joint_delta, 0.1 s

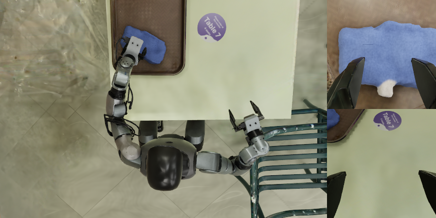R joints 10 -36 -67 -49 16 74 84, 173 -272 195, 73 36 -58, 39 -92 -7, 82. L joints -67 35 -19 23 -34 78 -11, 393 142 72, 46 -22 -86, -39 -92 3, 55. Camera 439 -4 1361, -23 3 -97, 2 -100 -3

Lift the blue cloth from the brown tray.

L499498488512489485509501
